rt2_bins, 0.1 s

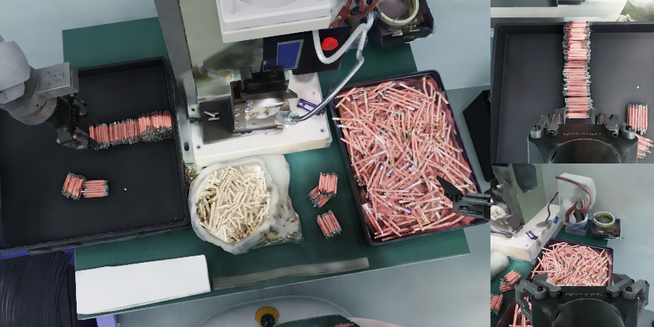R 303 -332 169, 78 24 -57, 29 -96 0, 102. L 495 285 55, 0 -25 -97, -100 0 0, 40. Camera 100 65 1012, 29 -5 -95, -16 -99 0

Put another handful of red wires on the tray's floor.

0 128 128 128 128 128 128 0 128 128 128 128 128 128 191
